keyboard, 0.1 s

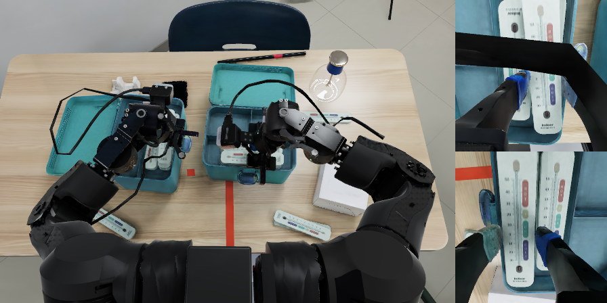R 53 739 283, -20 98 5, 7 -3 100, 30. L -148 737 336, 0 96 29, 99 3 -10, 32. Camera 888, -1 93 37, 100 1 0

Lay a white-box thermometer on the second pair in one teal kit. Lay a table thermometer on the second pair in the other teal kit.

R> w1 x4 L> x5
